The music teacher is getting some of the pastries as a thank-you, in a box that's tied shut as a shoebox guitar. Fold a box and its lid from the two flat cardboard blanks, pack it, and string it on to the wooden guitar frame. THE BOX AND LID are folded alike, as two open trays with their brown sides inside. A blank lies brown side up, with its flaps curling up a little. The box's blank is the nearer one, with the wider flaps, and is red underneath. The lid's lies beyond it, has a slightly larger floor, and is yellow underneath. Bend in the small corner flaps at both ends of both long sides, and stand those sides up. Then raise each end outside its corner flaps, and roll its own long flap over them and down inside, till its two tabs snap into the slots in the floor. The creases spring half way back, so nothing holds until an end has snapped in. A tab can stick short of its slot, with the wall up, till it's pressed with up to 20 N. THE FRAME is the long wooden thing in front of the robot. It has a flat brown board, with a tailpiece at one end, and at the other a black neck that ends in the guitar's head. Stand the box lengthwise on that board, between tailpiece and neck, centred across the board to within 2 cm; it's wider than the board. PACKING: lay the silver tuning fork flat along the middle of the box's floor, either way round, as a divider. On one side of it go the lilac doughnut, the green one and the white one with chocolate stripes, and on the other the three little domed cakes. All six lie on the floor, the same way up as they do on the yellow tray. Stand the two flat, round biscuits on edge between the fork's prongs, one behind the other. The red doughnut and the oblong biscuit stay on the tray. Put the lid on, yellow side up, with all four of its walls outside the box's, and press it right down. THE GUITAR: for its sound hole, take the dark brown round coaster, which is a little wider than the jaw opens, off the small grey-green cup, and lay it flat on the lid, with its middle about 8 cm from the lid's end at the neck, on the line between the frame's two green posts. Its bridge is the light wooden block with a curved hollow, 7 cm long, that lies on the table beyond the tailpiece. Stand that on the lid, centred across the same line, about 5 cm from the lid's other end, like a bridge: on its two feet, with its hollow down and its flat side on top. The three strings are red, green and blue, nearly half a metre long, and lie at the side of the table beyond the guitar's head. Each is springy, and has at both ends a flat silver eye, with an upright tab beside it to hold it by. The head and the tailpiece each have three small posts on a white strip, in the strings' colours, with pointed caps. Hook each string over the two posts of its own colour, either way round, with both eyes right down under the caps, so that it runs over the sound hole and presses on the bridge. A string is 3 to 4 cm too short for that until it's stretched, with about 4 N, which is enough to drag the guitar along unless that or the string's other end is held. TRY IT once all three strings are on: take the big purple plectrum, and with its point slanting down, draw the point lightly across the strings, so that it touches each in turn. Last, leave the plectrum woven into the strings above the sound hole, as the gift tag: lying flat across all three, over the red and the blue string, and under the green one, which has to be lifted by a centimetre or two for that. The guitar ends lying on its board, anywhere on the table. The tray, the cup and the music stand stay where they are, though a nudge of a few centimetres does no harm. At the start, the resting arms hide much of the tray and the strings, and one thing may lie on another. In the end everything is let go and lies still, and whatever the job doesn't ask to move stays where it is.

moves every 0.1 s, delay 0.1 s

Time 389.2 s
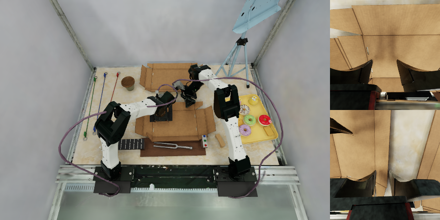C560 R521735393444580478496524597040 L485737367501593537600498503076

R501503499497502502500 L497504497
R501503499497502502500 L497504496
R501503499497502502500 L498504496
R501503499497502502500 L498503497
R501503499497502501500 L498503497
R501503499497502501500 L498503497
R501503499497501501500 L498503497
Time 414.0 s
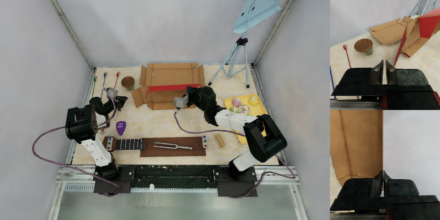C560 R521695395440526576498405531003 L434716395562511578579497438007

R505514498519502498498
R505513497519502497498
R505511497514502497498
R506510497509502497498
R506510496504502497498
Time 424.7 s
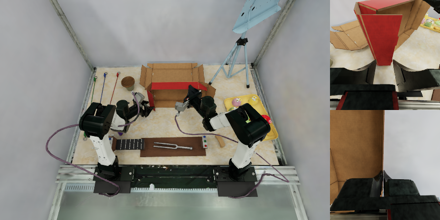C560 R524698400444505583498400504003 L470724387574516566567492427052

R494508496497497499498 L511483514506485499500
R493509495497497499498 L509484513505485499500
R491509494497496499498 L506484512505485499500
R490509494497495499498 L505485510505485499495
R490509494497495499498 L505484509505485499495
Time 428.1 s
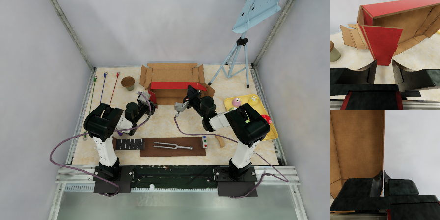C560 R523698399443505582497400504003 L473723391553517583584495447048

R500506499 L504488503504500499500
R500506499 L504488502504501499500
R501506499 L503488502504501499500
R501506499 L503489502504501499500
R501506499 L503489503504501499500
R501506499 L503489502504501499500
R501506499 L503489502504501499500
R501506499 L503489502504501499500
R501506499 L503489502503501499500
R501506499 L503489502504501499500
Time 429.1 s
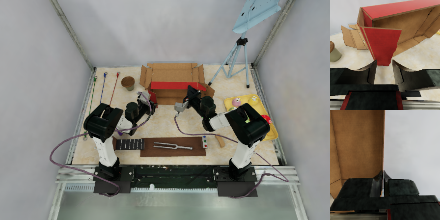C560 R523698399443505582497400504003 L474722391553517583585496447048

R501506499 L503490502503501499500
R501506499 L503493502
R501506499 L503494502
R501506499 L503494502
R501506499 L503494502
R501506499 L503494502
R501506499 L503494502
R501506499 L502495500505506499500
R501506499 L500495498507511499500
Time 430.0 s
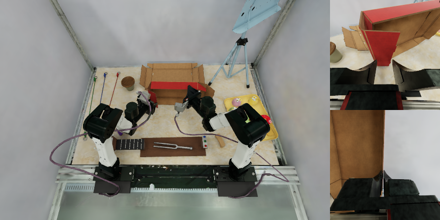C560 R523698399442505582497400504003 L474721391553516583584496447048

R501506499 L499496496509516499500
R502506500 L497502494510518500500
R502506500 L494509496506514502495
R503505500 L494512498503510502495
R503506500 L494512500500506503487
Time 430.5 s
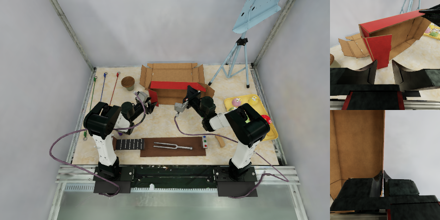C560 R522698399442505581497400504003 L474717391567505574574499433045

R503506500 L493515502499503503490
R503506500 L491518504497502503484
R504506500 L489520505496501503490
R504506501 L490520505495494502493
R504506501 L491521504494487502500
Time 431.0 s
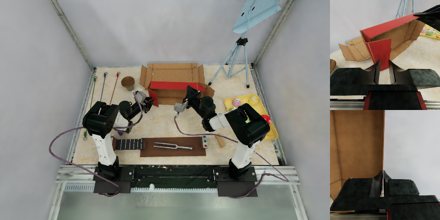C560 R522698399442505581498400504003 L474715391571501571571502429025

R504506502 L492522504494480501500
R504506504 L490522503493476501500
R504506505 L487522504492479501506
R504506507 L482522505490483502506
R504506508 L478521506489487502512
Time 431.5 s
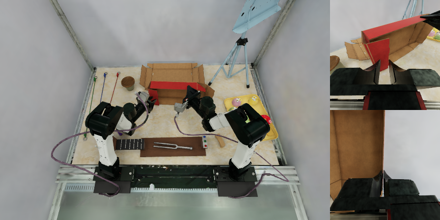C560 R522698399442505581498400504003 L476714392561500579579502439027

R504506510 L477520507488489502509
R505507511 L478519507488490503514
R506507511 L478518508488490503509
R507507512 L479518509488490503513
R508507512 L480518510488491503508
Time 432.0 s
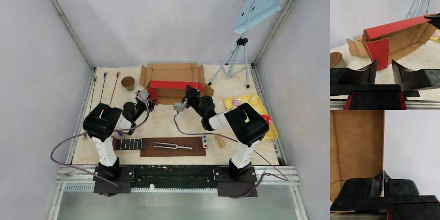C560 R521698399441505581498400504003 L474714393557504582582500443045

R508507511 L483518510489497502507
R508507510 L484519510490504502500
R508507509 L487520509491509502500
R508507509 L493521506492514502500
R508507508 L500521502492517502500
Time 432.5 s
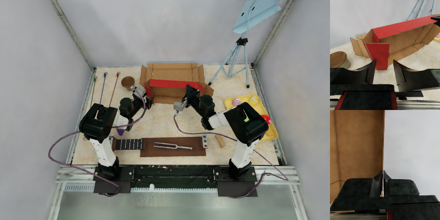C560 R521698400441505581498400504003 L469713397557508582582498443053

R508507508 L504522501493520502500
R508507508 L504523498493516503500
R508507507 L504524496493511503500
R508507507 L504525494493507503500
R508507507 L502525495493504502500
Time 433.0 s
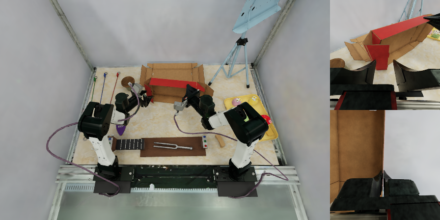C560 R521698401441505581498400504003 L468712399568507573573498432053

R508507507 L501525496493503502500
R508507507 L500525497493503502500
R507507507 L500525497493503502500
R508507507 L499525497493502502500
R507507507 L500525497493502502500
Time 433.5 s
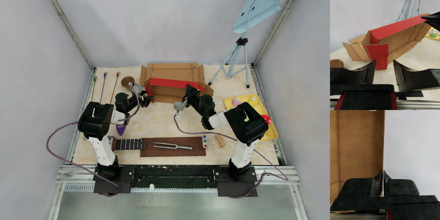C560 R521698401441505580498400504003 L469712398570507571571498430053

R508507506 L499525498493502502500
R508507506 L499525498493501502500
R507507506 L499525498493501502500
R508507506 L499525498493501502500
R508507506 L498525498493501502500
R508507506 L498525498493501502500
R508507506 L499525498493501502500
R507507506 L499524498493501502500
R507507506 L499524498493501502500
R508507506 L498525498493501502500
R500500500500500500498 L500500500500500500500
hold
hold
hold
hold
R500500500
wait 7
L501500500499501502500
L501500500499502503500
L501500500499501503500
hold
hold
